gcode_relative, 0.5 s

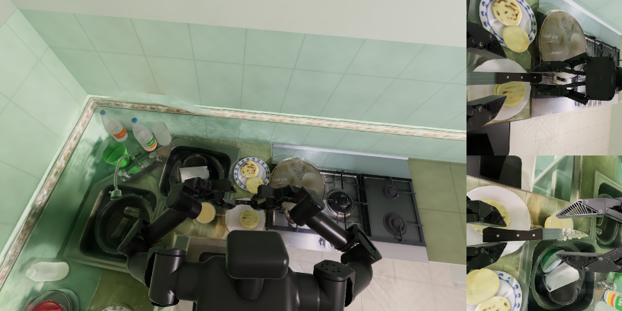R 335 -36 202, -2 57 -82, 100 4 0, 25. L 332 64 244, 3 -64 -76, -100 -4 0, 60. Camera 49 57 1353, 42 3 -91, 10 -99 2

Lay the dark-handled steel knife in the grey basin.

T1 G91 G1 X0.7 Y-0.8 Z0.1 A0.0 B0.0 C0.0 S0.0
T2 G91 G1 X1.2 Y-31.7 Z-42.0 A0.3 B0.2 C-0.4 S39.6
